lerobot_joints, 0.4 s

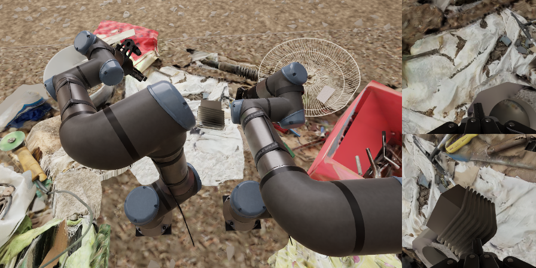R joints -90 -73 -135 -47 119 66, 379 -183 194, 23 48 -85, -83 -35 -43, 0. L joints -58 -91 -111 -65 61 80, 548 202 220, 29 -40 -87, -76 -64 4, 0. Camera -188 -23 984, 50 -1 -87, -6 -100 -2
{"right_j1.pos": -90.2, "right_j2.pos": -72.8, "right_j3.pos": -135.3, "right_j4.pos": -46.8, "right_j5.pos": 118.8, "right_j6.pos": 65.6, "right_grip.pos": 0, "left_j1.pos": -58.3, "left_j2.pos": -91.2, "left_j3.pos": -111.2, "left_j4.pos": -65.2, "left_j5.pos": 60.9, "left_j6.pos": 79.9, "left_grip.pos": 0}

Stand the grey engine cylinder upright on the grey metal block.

{"right_j1.pos": -94.0, "right_j2.pos": -77.2, "right_j3.pos": -136.3, "right_j4.pos": -42.1, "right_j5.pos": 122.6, "right_j6.pos": 65.8, "right_grip.pos": 0, "left_j1.pos": -59.0, "left_j2.pos": -89.4, "left_j3.pos": -115.2, "left_j4.pos": -64.1, "left_j5.pos": 58.0, "left_j6.pos": 86.0, "left_grip.pos": 0}
